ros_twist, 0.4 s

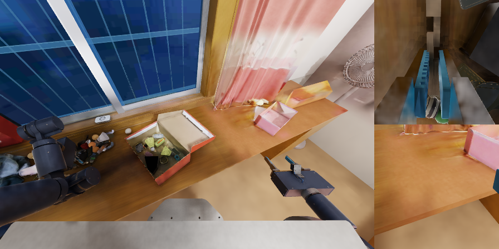R 379 -427 192, 93 1 -38, 2 -100 3, 91. L 425 617 28, -1 -1 -100, 90 44 -1, 8. Base. Camera 152 -3 716, 64 -1 -77, 0 -100 1

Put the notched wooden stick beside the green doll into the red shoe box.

right_twist: {linear: {x: 0.000, y: 0.000, z: 0.000}, angular: {x: 0.00, y: 0.00, z: 0.00}}
right_gripper: {position: 0.091}
left_twist: {linear: {x: -0.001, y: 0.001, z: 0.054}, angular: {x: 0.00, y: 0.00, z: 0.00}}
left_gripper: {position: 0.000}
cmd_vel: {linear: {x: 0.000, y: 0.000}, angular: {z: 0.000}}
